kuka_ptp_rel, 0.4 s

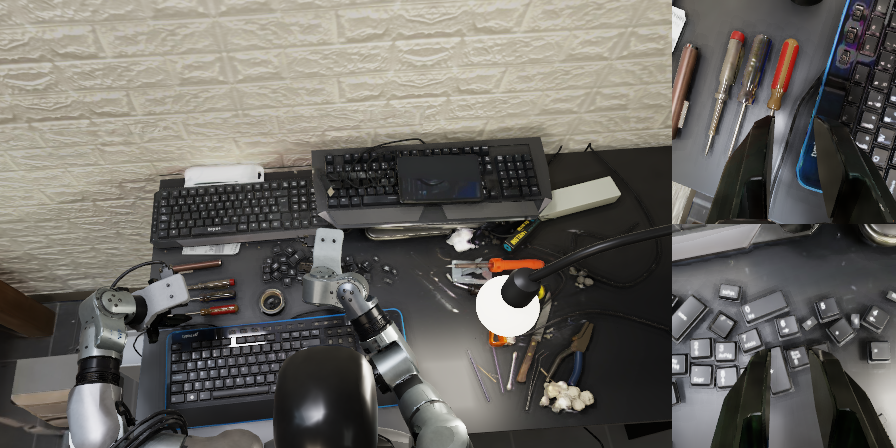R joints -74 7 8 27 75 53 -82, 375 11 50, 58 -9 -81, -16 -99 0, 20. L joints -62 99 -53 15 -44 7 -74, 276 276 97, 25 -48 -84, -94 -34 -8, 22. Camera -49 -10 1014, 48 1 -88, -2 -100 -2

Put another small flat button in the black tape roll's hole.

R: PTP_REL {A1 -3.52, A2 -1.91, A3 -8.98, A4 8.62, A5 -8.11, A6 -7.10, A7 0.37}
R: GRIP(19.6)
L: GRIP(21.2)
